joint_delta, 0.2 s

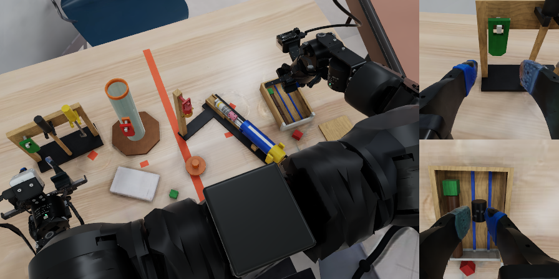R joints 35 43 -47 54 58 -2 -52, 339 -296 51, 26 0 -96, 0 -100 0, 15. L joints 10 -19 -7 63 -19 -9 -24, 330 302 107, 98 10 -17, 10 -100 0, 43. Camera -46 67 798, 39 -16 -91, -37 -93 0

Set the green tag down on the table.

R504487498474494509514485 L500500500500500500500501
